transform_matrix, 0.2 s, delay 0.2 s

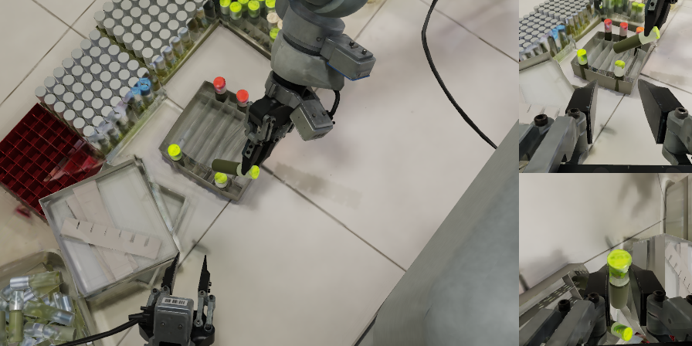R 309 -13 145, -9 70 -71, 26 70 66, 17. L 282 145 190, 46 -76 -46, -85 -52 0, 34. Camera 131 192 1108, 16 -21 -96, -79 -62 0
right matrix: -0.962 0.259 -0.089 0.309 0.125 0.703 0.700 -0.013 0.243 0.662 -0.709 0.145; gripper: 0.017
left matrix: 0.242 -0.852 0.464 0.282 -0.392 -0.523 -0.757 0.145 0.888 0.001 -0.460 0.190; gripper: 0.034

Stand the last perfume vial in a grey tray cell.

right matrix: -0.838 0.540 -0.072 0.334 0.323 0.599 0.732 -0.006 0.439 0.591 -0.677 0.145; gripper: 0.000
left matrix: 0.242 -0.852 0.464 0.281 -0.392 -0.523 -0.757 0.145 0.888 0.001 -0.460 0.190
